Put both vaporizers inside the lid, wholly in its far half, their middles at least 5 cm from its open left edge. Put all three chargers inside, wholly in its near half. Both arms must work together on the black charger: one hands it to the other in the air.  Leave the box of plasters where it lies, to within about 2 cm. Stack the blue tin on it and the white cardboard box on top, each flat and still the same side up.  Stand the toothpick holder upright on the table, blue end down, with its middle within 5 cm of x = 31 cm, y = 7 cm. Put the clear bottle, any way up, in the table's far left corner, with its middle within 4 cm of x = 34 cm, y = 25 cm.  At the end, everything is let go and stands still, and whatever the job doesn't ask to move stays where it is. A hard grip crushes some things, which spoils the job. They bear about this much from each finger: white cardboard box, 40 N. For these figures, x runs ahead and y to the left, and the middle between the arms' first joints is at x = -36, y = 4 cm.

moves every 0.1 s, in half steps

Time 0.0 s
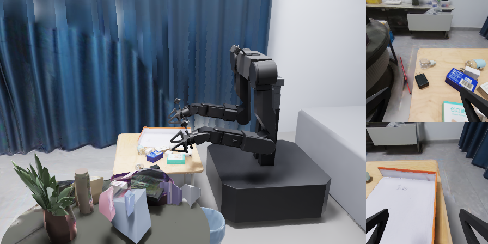C520 R474679753408539490491503600099e593674775 L483673640406533491490497599099e604674643

L498498504e498500498
L497500512e495500493
L491496529e485498486
L483488544502504498500e474498477
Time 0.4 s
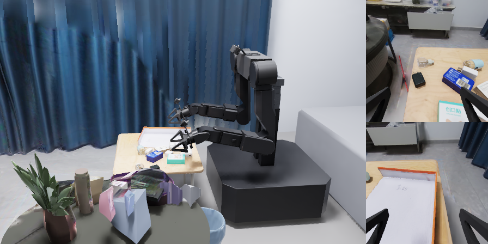C520 R474679753408539490491503600099e593674775 L482674644407534491488496599099e602674641

L478478552502506498500e463494466
L479474562502506500500e456492459
L488478573500508498500e452490459
L499488582501510494500e450488457
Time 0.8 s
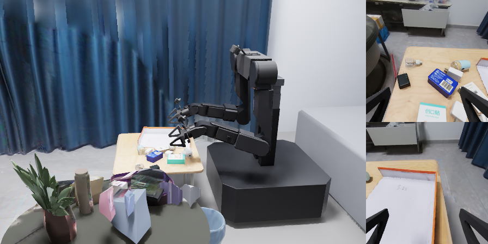C520 R474679753408539490491503600099e593674775 L480672656408538493489494599099e594673635

L509494581503508492500e448484456
L520502581501508490500e446482456
L530514574499508488500e446480458
L541524567499508486500e448478458
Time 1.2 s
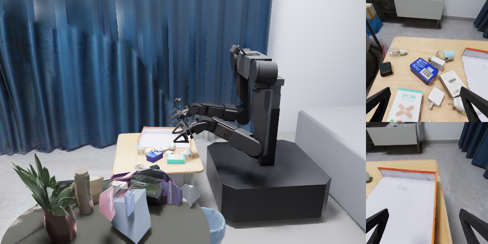C520 R474679753408539490491503600099e593674775 L485675670411546495490492599099e584670628

L551532554498508484500e452476461
L558536542496506483500e456476463
L563540529496504481500e457476467
L564540519496504481500e463476470
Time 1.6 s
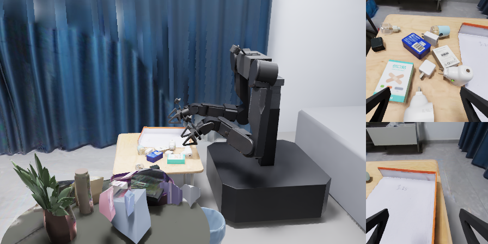C520 R474679753408539490491503600099e593674775 L498683677418557494489495599099e576666622

L560536504494502483500e469478473
L555532498494502485500e472480477
L545526495495502489500e478484482
L533520493497502492500e484486484
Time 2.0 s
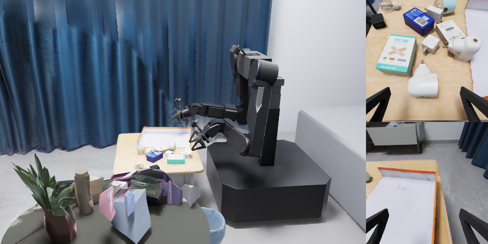C520 R474679753408539490491503600099e593674775 L509691677425565492488499599099e572663618

L519510492496500496500e489492491
L505500494e493494493
L496494496
L494496495
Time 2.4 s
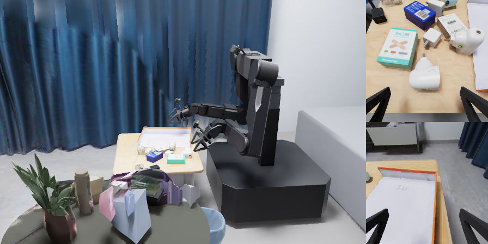C520 R474679753408539490491503600099e593674775 L511692677426566491488500599099e571662617

L494496495
L496496496
L496496496
L496496496
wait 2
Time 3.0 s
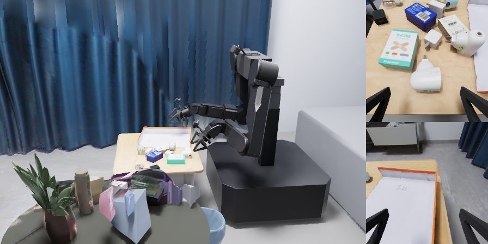C520 R474679753408539490491503600099e593674775 L511691676426566491488500599099e570662617

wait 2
L490510499500500500493
L482520498500498500493
L479532494
L483538494e534520518
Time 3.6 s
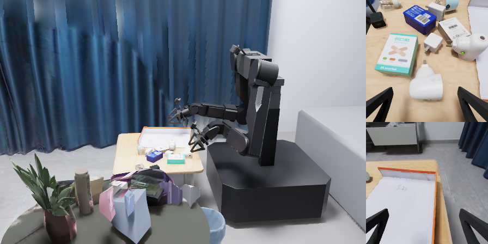C520 R474679753408539490491503600099e593674775 L506693675424564492490500599092e571662617

L488538497e536520520
L504542502503496492500
L508538505501498492500
L504530504501496494500
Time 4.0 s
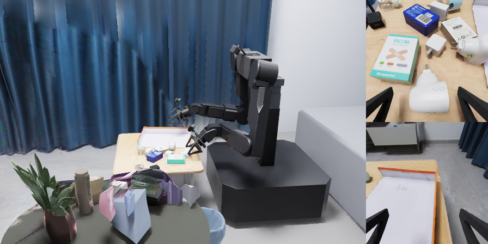C520 R474679753408539490491503600099e593674775 L503696674424564491489501599092e574663618

L505532507501498494500
L505534509
L506534505501498494500
L510530505503498494500
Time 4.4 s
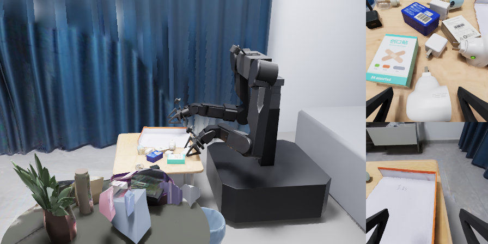C520 R474679753408539490491503600099e593674775 L501698674424564491489501599092e574664619

L513524507503498494500
L515520508501496494500
L515520508501498494500
L515518510
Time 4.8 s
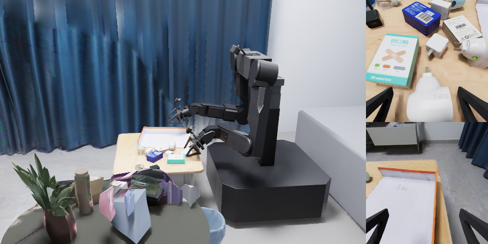C520 R474679753408539490491503600099e593674775 L501699674424564491488501599092e574664619

L513518507
L513516507
L508510505
L504506502
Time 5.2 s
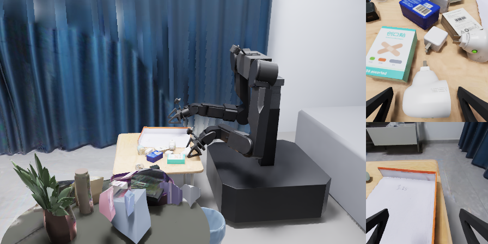C520 R474679753408539490491503600099e593674775 L503701675425566491488500599092e575665620

hold
hold
hold
hold
L500500500500500500460
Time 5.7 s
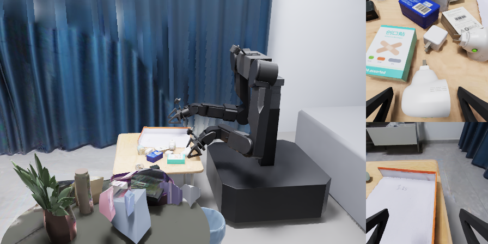C520 R474679753408539490491503600099e593674775 L503701675426566491488500599085e575665620

L500500500500500500460
L500500500500500500460
L500500500500500500460
L500500500500500500460
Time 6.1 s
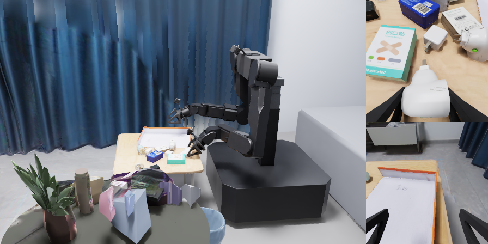C520 R474679753408539490491503600099e593674775 L503701675426566491488500599055e575665620

L500500500500500500460
L500500500500500500460
L500472500
L500442500
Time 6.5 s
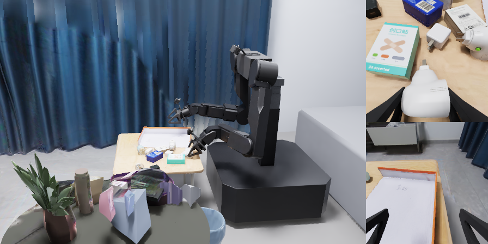C520 R474679753408539490491503600099e593674775 L505701675428569489486501599055e574664620

L485422512502508502490
L464404518503514508490
L448414519499514510490e441472490
L447432529499516506490e444478500
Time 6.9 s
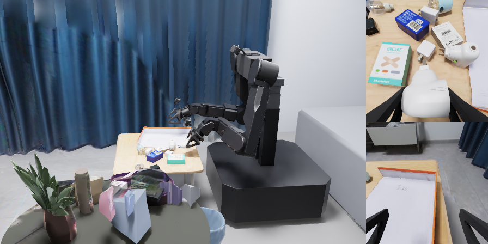C520 R474679753408539490491503600099e593674775 L501689679429570495494501600055e565661619

L446452538502516502490
L436452550502518504490
L432458551499518506490
L435472547500518504490
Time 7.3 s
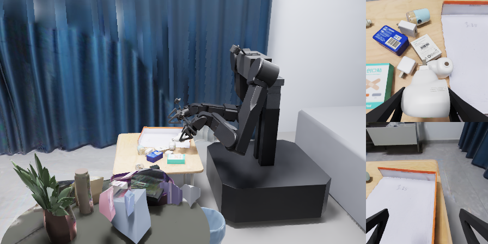C520 R474679753408539490491503600099e593674775 L493684689430571506508500600055e556658622

L435478543500518504490
L431476543499518506490
L427476543499516506490
L429478543499516506490
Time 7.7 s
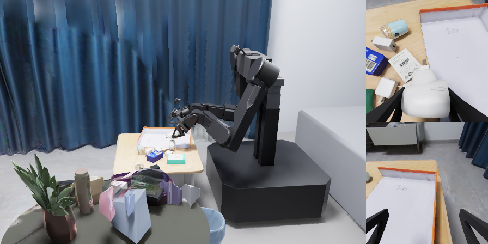C520 R474679753408539490491503600099e593674775 L483683700432572517522499597055e548655627

L431484541497518506490
L431486539497518506490
L430490539499516508490
L428492539499516508490
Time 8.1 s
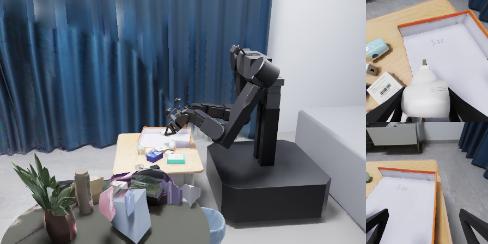C520 R474679753408539490491503600099e593674775 L473684710435571527537498593055e541653632

L431502539499516506490
L428506537499514508490
L443504522497508506490
L450514517497506506490
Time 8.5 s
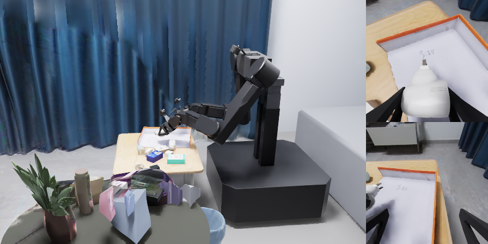C520 R474679753408539490491503600099e593674775 L465688718436569534546498589055e536650638

L454522519499510508490
L456526515497508506490
L465522504498506504490
L472516497
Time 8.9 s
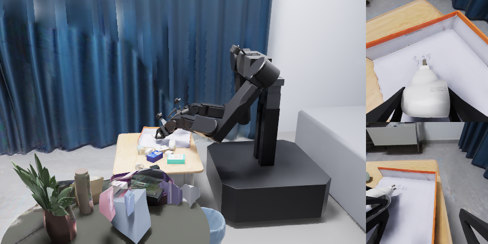C520 R474679753408539490491503600099e593674775 L460696722437568539551498586055e534650642

L478512496
L482506500498502504490
L487502505498504504490
L488502501
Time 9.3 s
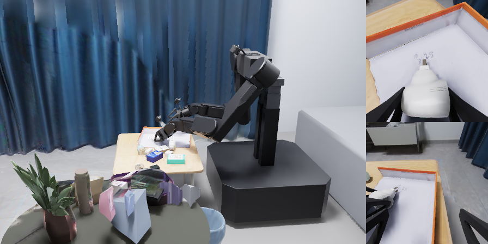C520 R474679753408539490491503600099e593674775 L459700722437568539552499586055e534650643

L486502501500504504490
L488502503
L488504501
L488500499
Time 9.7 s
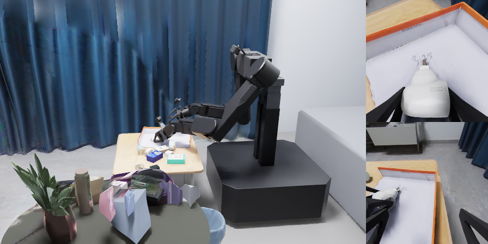C520 R474679753408539490491503600099e593674775 L458701723437566541553499585055e534650644

L490500495
L493500493
L493500493
L493500493
L493500493
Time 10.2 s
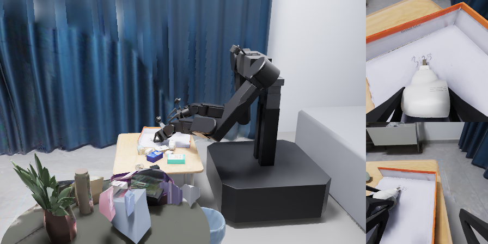C520 R474679753408539490491503600099e593674775 L458701723437566541554499584055e533649645

L495500493
L497500494
L496500496
L496500496
hold
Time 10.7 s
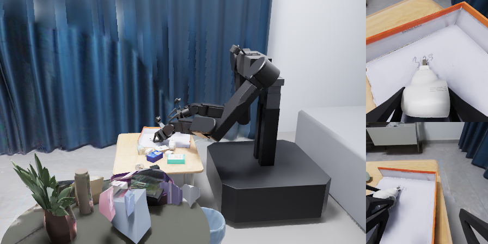C520 R474679753408539490491503600099e593674775 L457701723437566540554500584055e533649645

hold
hold
L500498500500500502529
L500498500500500502529
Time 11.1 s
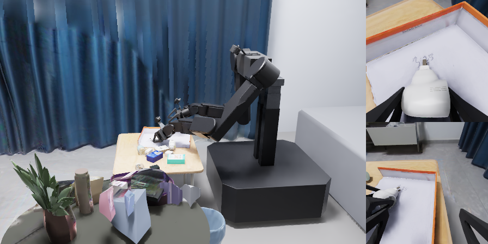C520 R474679753408539490491503600099e593674775 L457701723437567540554500584067e533649645

L502498502500500500526
L502496504502502500506
L500494504
L500494502
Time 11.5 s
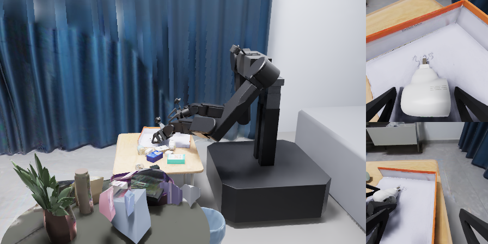C520 R474679753408539490491503600099e593674775 L457701722437567540554500584082e533649644

L500494504
L515472496
L528450485
L534438480
L533442477500502502500
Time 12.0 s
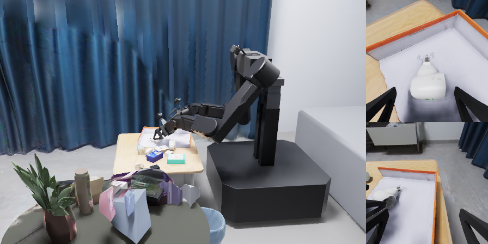C520 R474679753408539490491503600099e593674775 L461693719437568539553501585082e534648638

L528458465496502496500
L521466454497504492500
L505478432495502489500
L494476423493502491500
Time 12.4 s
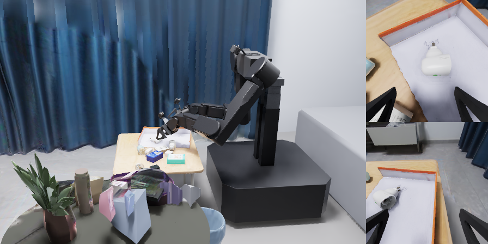C520 R474679753408539490491503600099e593674775 L466690709444575537555500584082e536646629

L486472422491502491500
L486474424489502489500
L486480424489500489500
L486480422489500487500
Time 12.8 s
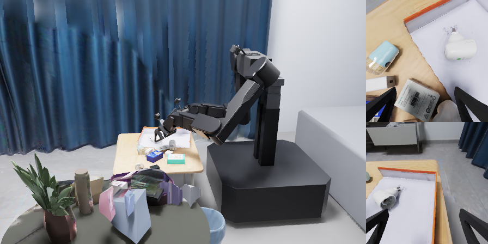C520 R474679753408539490491503600099e593674775 L465688695454583531556500583082e535640619

L488482420489502487500
L485480418489500489500
L485484414489498487500
L483490412489500487500
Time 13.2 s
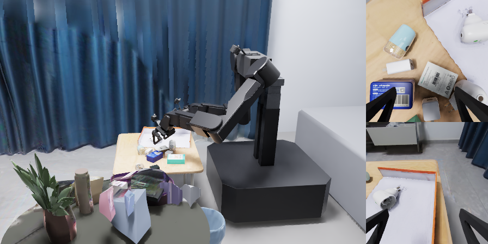C520 R474679753408539490491503600099e593674775 L465686682464589527559499581082e535633612

L483492418489498489500
L482498424491496491500
L484502438493498493500
L486506444493496493500
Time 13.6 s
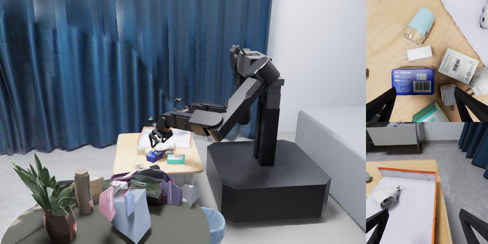C520 R474679753408539490491503600099e593674775 L463687671470593522560500580082e535629608

L489504457494496495500
L489510473
L492514483
L491516487
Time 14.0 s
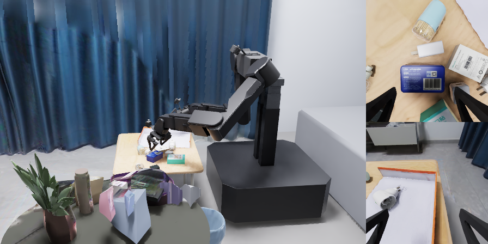C520 R474679753408539490491503600099e593674775 L461688667471593521559500581082e534628607

L495518493
L497520494
L498520496
L500522500498500496500
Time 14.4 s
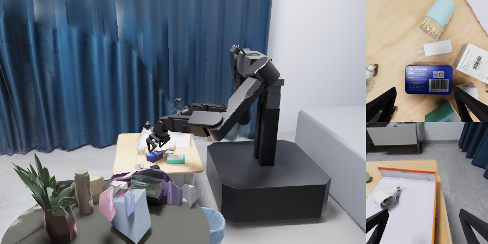C520 R474679753408539490491503600099e593674775 L460690664470593520558501582082e534628607

L501516506
L503512508
L503506508
L503506506
L501506506
L501506506
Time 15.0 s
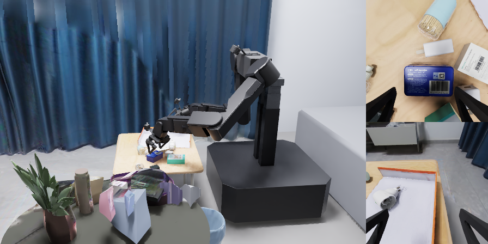C520 R474679753408539490491503600099e593674775 L460692665471594520558500582082e534628608

L502504504
L502504502
hold
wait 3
L503514506500504500517
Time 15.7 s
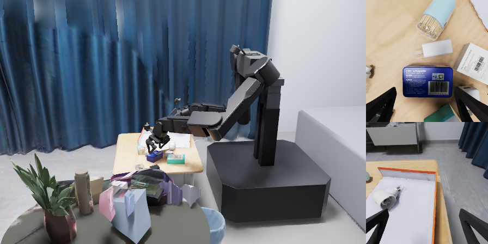C520 R474679753408539490491503600099e593674775 L460692665472594520558500581086e534629609

L505526511500506500517
L501532508498502500510
L502534504
L504534502
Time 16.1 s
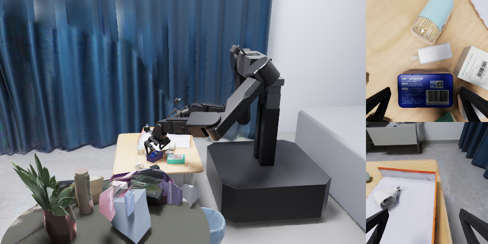C520 R474679753408539490491503600099e593674775 L459696667471593520560501580098e532630611

L506532499
L506528499
L504526498
L506526503
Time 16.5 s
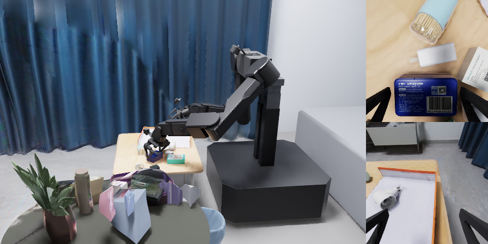C520 R474679753408539490491503600099e593674775 L458699667471594520560501580098e532630613

L506528501
L508522501
L508516497
L508512499
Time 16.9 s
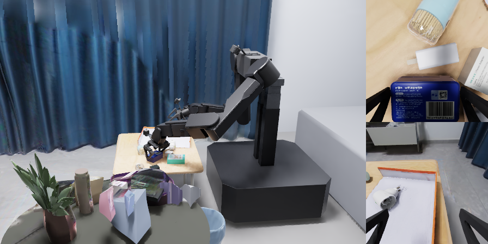C520 R474679753408539490491503600099e593674775 L458701668471594520560501580098e531631614

L508512499
L508512499
L508510499
L504504500
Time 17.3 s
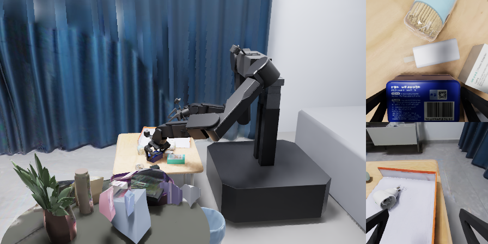C520 R474679753408539490491503600099e593674775 L459702668472594520560501580098e532632614

hold
hold
hold
L500500500502500500460
L500500500502500500460
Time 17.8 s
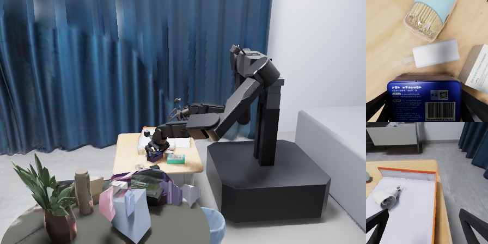C520 R474679753408539490491503600099e593674775 L459702668472594520560501580084e532632614

L500500498500500500460
L500500498500500500460
L500498498500500500460
L500500498500500500460
